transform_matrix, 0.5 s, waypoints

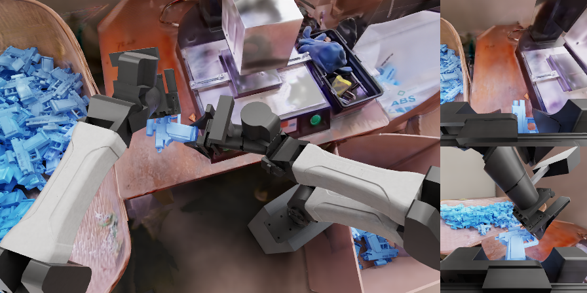R 293 -144 622, 72 66 -19, 69 -72 12, 43. L 402 -117 635, 63 -38 -68, -44 -89 9, 72. Camera 22 -54 1186, 34 -22 -91, -53 -85 1
right matrix: 0.059 0.689 0.723 0.293 0.220 -0.715 0.663 -0.144 0.974 0.120 -0.194 0.622; gripper: 0.043
left matrix: 0.637 -0.444 0.630 0.402 -0.245 -0.891 -0.381 -0.117 0.731 0.088 -0.676 0.635; gripper: 0.072

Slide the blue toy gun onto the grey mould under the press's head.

right matrix: 0.102 0.651 0.752 0.291 0.202 -0.754 0.625 -0.156 0.974 0.088 -0.209 0.612; gripper: 0.000
left matrix: 0.625 -0.448 0.639 0.392 -0.234 -0.889 -0.393 -0.107 0.744 0.096 -0.661 0.671; gripper: 0.074
